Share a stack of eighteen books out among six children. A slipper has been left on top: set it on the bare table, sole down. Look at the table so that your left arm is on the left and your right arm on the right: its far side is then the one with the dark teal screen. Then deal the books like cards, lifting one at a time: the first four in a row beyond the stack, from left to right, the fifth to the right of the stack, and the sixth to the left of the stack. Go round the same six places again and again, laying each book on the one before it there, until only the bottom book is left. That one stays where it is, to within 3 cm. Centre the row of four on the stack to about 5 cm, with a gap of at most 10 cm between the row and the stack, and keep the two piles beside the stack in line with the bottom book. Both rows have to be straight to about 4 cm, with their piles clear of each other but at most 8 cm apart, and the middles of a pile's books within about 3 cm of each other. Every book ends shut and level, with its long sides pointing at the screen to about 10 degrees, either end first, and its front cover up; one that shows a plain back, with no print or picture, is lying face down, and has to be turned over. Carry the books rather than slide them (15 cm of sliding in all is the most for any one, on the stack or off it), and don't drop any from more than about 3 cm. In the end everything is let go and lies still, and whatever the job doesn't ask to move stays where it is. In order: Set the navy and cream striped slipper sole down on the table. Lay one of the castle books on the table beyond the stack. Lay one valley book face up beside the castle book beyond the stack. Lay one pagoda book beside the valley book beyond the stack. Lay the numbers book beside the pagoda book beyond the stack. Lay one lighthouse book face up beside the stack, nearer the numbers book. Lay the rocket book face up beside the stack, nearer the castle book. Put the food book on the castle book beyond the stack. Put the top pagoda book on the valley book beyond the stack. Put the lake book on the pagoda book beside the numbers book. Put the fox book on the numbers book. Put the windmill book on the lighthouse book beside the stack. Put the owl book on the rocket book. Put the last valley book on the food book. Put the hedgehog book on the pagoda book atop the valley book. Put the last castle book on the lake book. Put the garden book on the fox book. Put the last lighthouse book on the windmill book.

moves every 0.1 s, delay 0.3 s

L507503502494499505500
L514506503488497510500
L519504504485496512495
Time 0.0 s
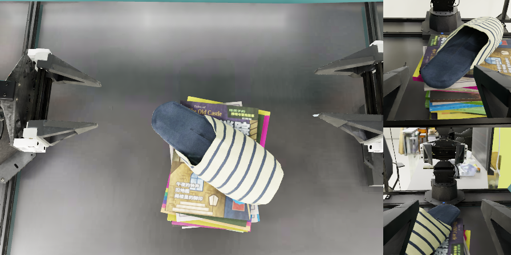C575 R546615294401488501501502600061 L464626293599512499499496400061

L521501504484496511495
L521500503483496511495
L521500503482496511500
L521500502482497510500
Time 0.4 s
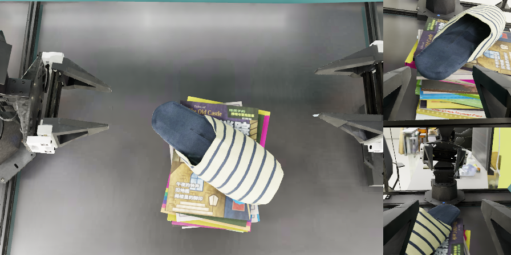C575 R546615294401488501501502600061 L468631293597525498503482402058

L521499501481497510500
L521498499480497509495
L521497497480497509495
L521496495481498509494
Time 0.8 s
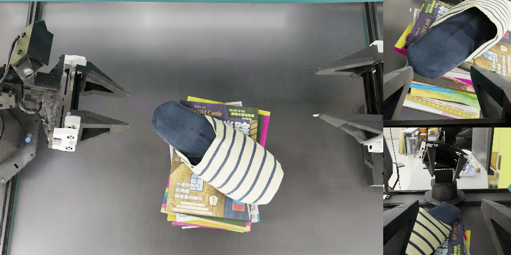C575 R546615294401488501501502600061 L475634293591540496512464408055

L521496495481498508500
L521494495481498508500
L522494494481498508500
L522492494481499507495
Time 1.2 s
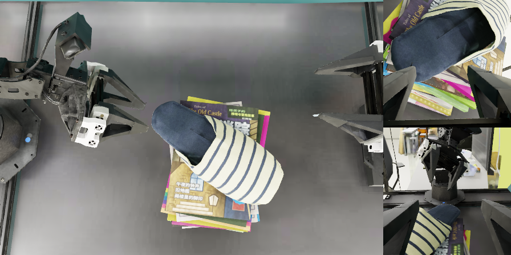C575 R546615294401488501501502600061 L482637291585551487521445419049

L522491493481500506495
L522490493480499506495
L523489493479499506500
L522486493481500505500
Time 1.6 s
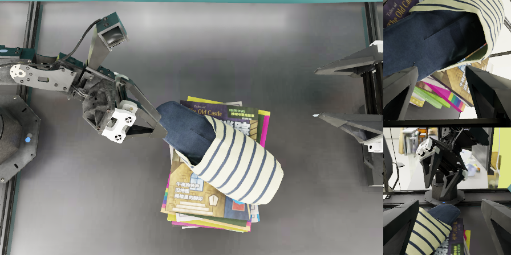C575 R546616294401488501501502600061 L489638288578557475530431435045

L520486495484501503500
L517485497487500501500
L510486498492500500500
L509485499493500499495
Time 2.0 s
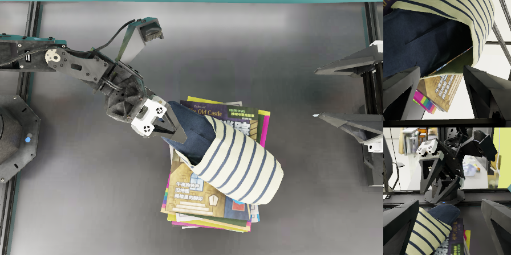C575 R546616294401488501501502600061 L497639285572558461538421453041

L508486500493500499495
L509485500493500499500
L509485500493500499500
L509484500493500498500
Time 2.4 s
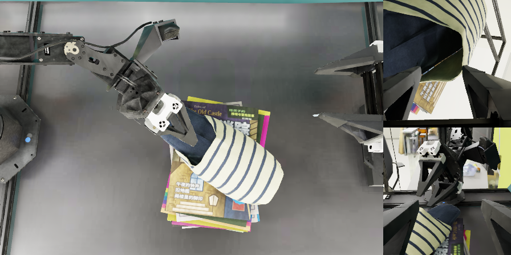C575 R546616294401488501501502600061 L500638283569556454542418462038

L508484501493500498500
L506485502496500498500
L503486502498500497500
L502486502499500497500
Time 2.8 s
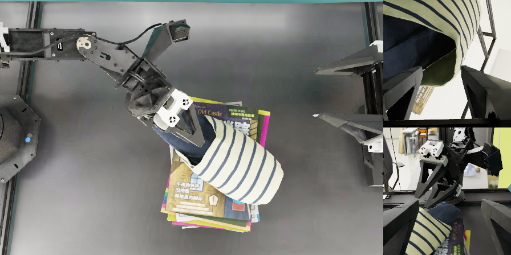C575 R546616294401488501501502600061 L503638282567554450544416469037

L501486502500500496500
L501486503500500496500
L501487503500499496500
L501488502501500497500
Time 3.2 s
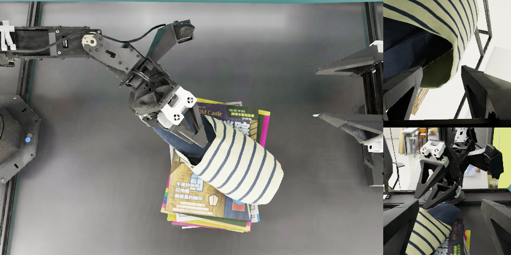C575 R546616294401488501501502600061 L504638282567553448545415471037

L500490502
L499492501
L499495500
L499498500
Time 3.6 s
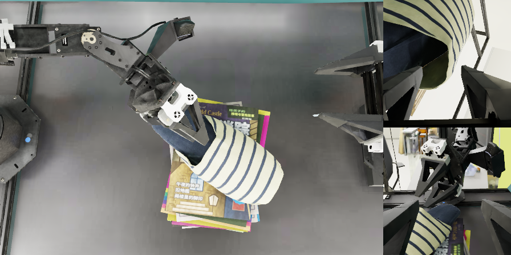C575 R546616294401488501501502600061 L504636282568552448543415471037

hold
hold
hold
hold
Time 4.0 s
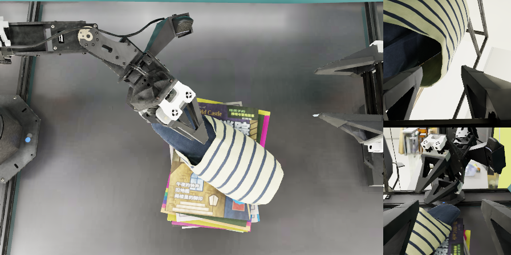C575 R546616294401488501501502600061 L504635283568551448542414470037

hold
L507504495
L513508490
L518512486
L519516482
L519516483
L520517484
L514511490500500500493
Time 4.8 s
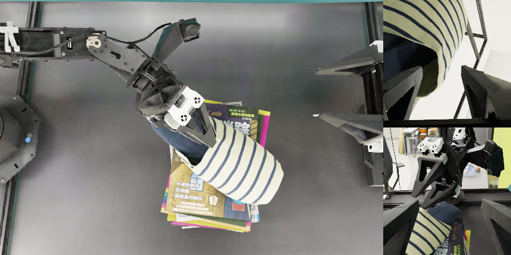C575 R546616294401488501501502600061 L508636280569551449542414471037

L507506494500500500493
L503503496500501500489
L502503498500501501492
L501502497500501501488
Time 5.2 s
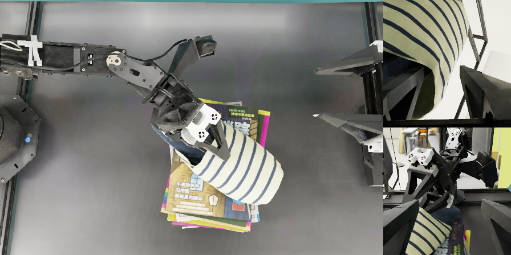C575 R546616294401488501501502600061 L513639276569551449542414471033

L501503498500501501492
L501500497500501501491
L501497498500501501494
L502494498500500501494
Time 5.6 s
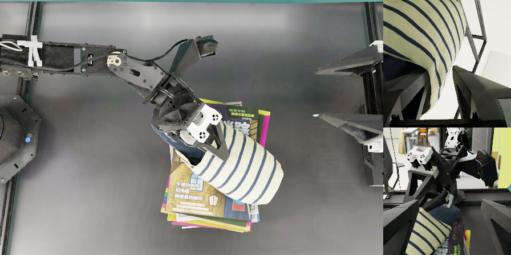C575 R546616294401488501501502600061 L513639276569551449541414471018

L501493498
L501492498
L500490498
L499479494499500499493
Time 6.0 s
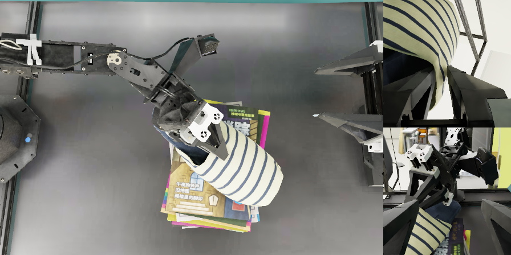C575 R546616294401488501501502600061 L513637276569551449543414471009

L498468491499500498493
L495471476498500497495
L492480464496500497500
L490488459496500497500
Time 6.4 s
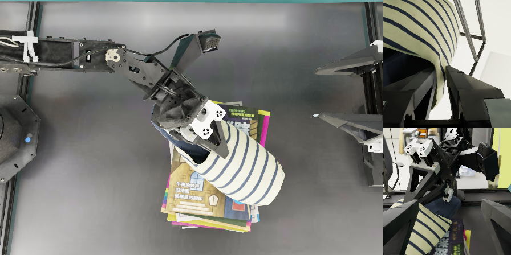C575 R546616294401488501501502600061 L514634276569552449544415472006

L486494458495499498500
L484497460494497499497
L485498464494497499497
L482501465495497499497
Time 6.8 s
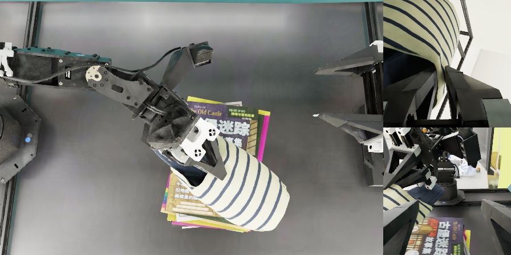C575 R546616294401488501501502600061 L512626265571547448541412476004

L479502465494496499497
L481503470495497500497
L478507471495497500497
L476509471495496500497
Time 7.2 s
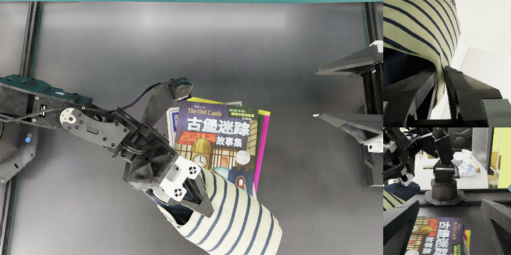C575 R546616294401488501501502600061 L506624253574541447540409485004

L480509478496496500497
L478513477497496500497
L475518478496494501497
L481517484498496501497
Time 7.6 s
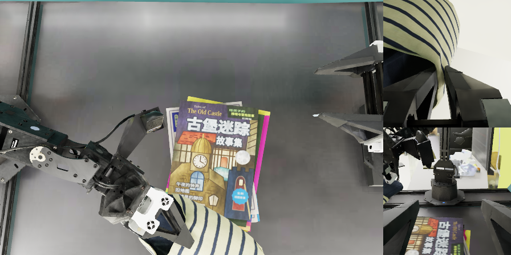C575 R546616294401488501501502600061 L499625242577537448539408493004

L480522484498496502497
L478528486499494502497
L482525489500495501497
L480529487502496501497
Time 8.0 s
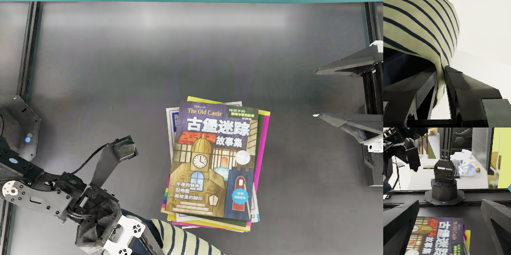C575 R546616294401488501501502600061 L492628235580534451539408500004

L480534489503495502497
L482534490502495503497
L479538488503495505497
L477541490504494506497
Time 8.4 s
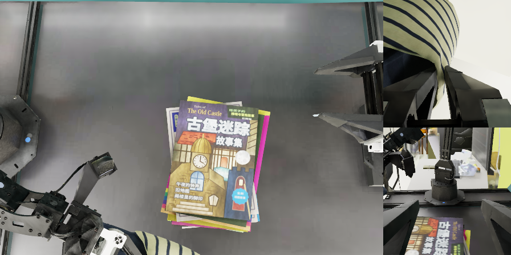C575 R546616294401488501501502600061 L486635231583534456540409506004

L479540493505494505497
L475539492505495505497
L473539495505494505497
L476536497505495505497
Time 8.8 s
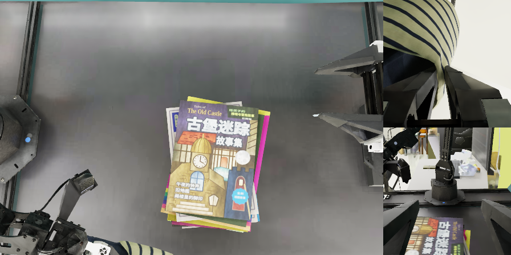C575 R546615294401488501501502600061 L479644227585537462543410509004

L473535497506495504497
L470537499507495504497
L473533501507496504497
L471532503508496504497
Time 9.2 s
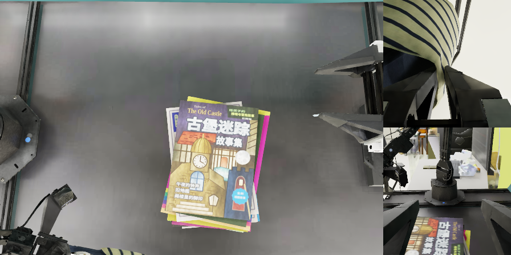C575 R546615294401488501501502600061 L471653225585542469547412511004

L469532507509494503497
L473528506508495502497
L469527508509496502497
L467528513510495502497
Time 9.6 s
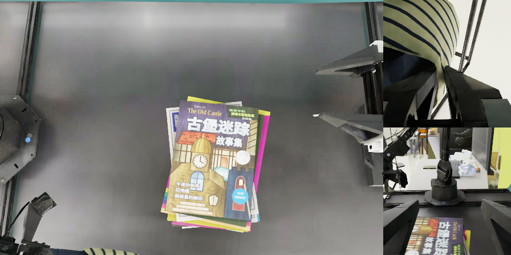C575 R546615294401488501501502600061 L462661225585547477550414511004

L473524512510496501497
L476523511509497500497
L480524513509497500497
L480523513508498500497
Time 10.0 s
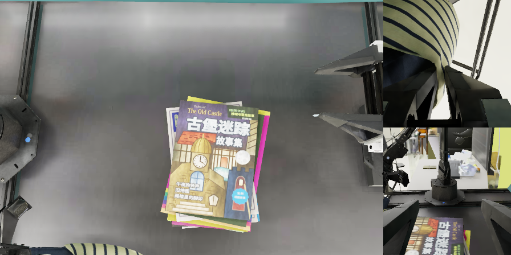C575 R546615294401488501501502600061 L452668226585550486551415509004

L485517510507499499498
L491517510507500499498
L494518509506500499498
L496519509506500499498
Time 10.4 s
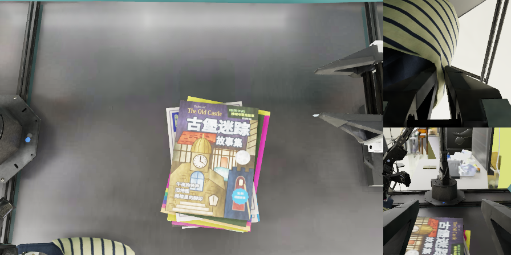C575 R546615294401488501501502600061 L445673228586551492552415507004

L496517507505501499498
L496516507505502499498
L496515508505501499498
L496515507506501499498
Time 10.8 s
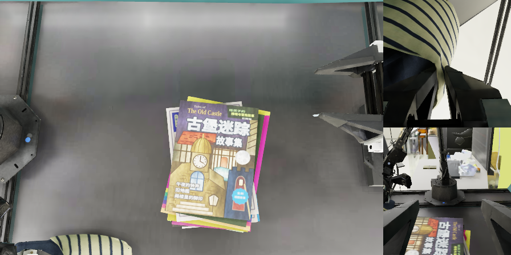C575 R546615294401488501501502600061 L443677229586551494551414507004

L496513507506502499498
L497510506505502499498
L498508507505501499498
L499507507504501499498
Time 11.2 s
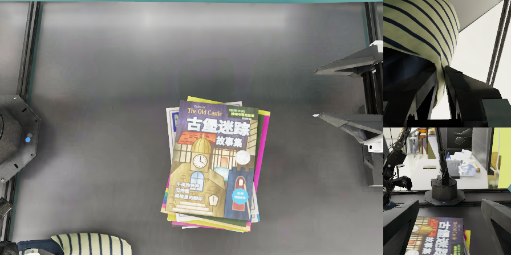C575 R546615294401488501501502600061 L442680229586551495551414506004

L499507507504501499498
L499506506505502499498
L499505505504502500498
L499503503
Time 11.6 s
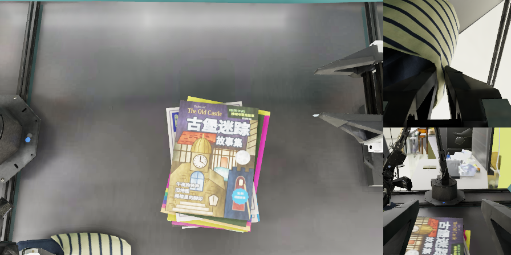C575 R546615294401488501501502600061 L442680230586551495551414506004

L500502502
hold
hold
hold
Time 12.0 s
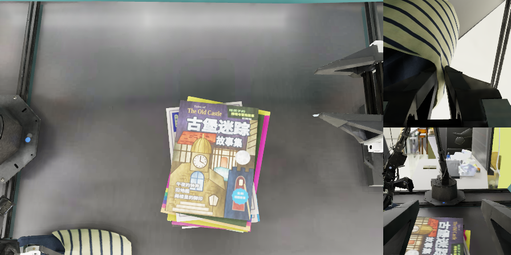C575 R546615294401488501501502600061 L442682231586551496551414502004

L499503500
L499505500
L500506499
L500507499
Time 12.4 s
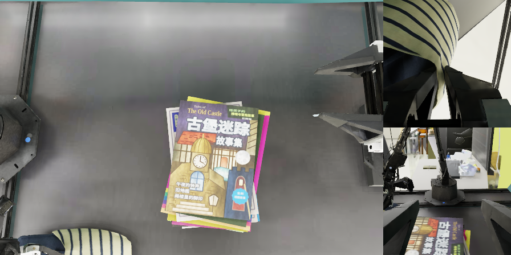C575 R546615294401488501501502600061 L442682231586551496551414501004

L501507500
L501506500
L501507501
L500507500
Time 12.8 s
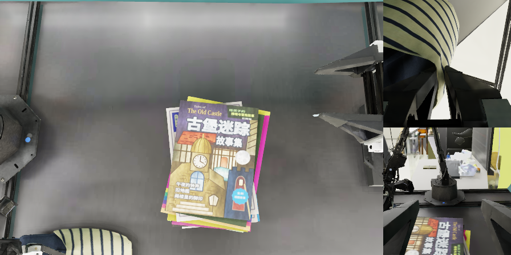C575 R546615294401488501501502600061 L442684231586551496551414500004

L500506500
L500500500500500500498
L500500500
L499500501
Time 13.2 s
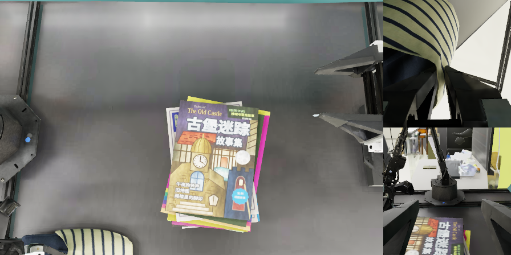C575 R546615294401488501501502600061 L442686230586550495550414500004

hold
R498504498495499500500 L499502500500499500514
R496509496490498501500 L500504501499499500513
R495513495486497501500 L500505502499499500523
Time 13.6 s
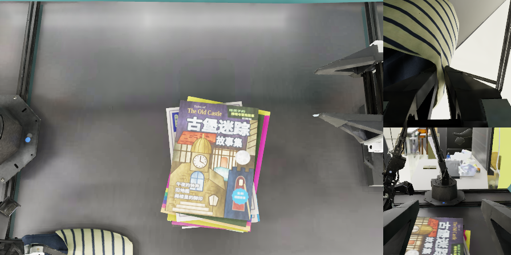C575 R546615294401488501501502600061 L442686230586550495550413499004

R494516494485496500500 L499504501499499500516
R495518495485497499500 L486495501499499501510
R496517495486498499500 L474487502
R496518494486497500500 L468476501
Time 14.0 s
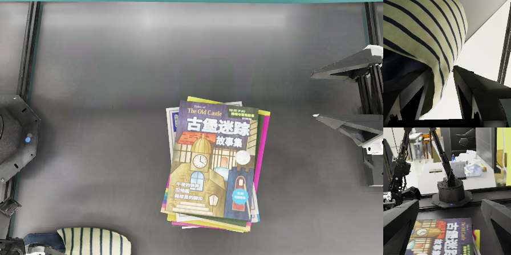C575 R545617293401486501499513599061 L441688230586550495550413499025

R496517494485498500500 L469470502
R497517495485498499495 L485468497495500500500
R498517493485498499495 L498468492493501500500
R498517496486499499500 L517479484488503501500
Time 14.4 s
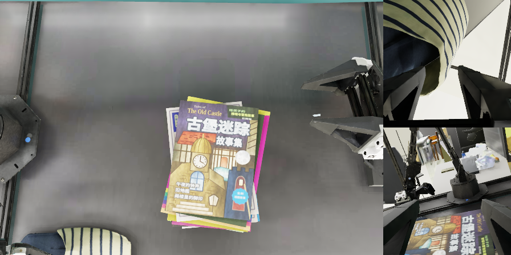C575 R544622292401485501496531595061 L433683230586550495550414498031

R498516496487499499500 L528489476484506502500
R499513496491499499500 L526495479486505502500
R500515496490499499500 L526496480487507503500
R500515495488499499500 L527496477486509505500
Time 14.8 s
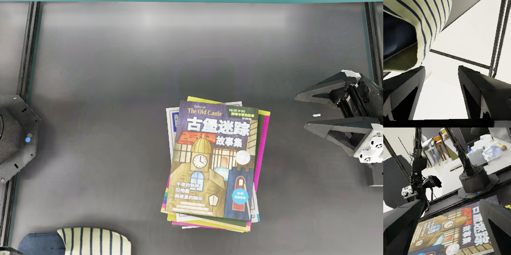C575 R543626290401485503495548588056 L432675227586550487551414502031

R499517494486499499500 L529497479485510507500
R500518493486499499500 L529497481486511508500
R501518494486499499500 L525495486488511509500
R501518494487499499500 L522495490490511510500
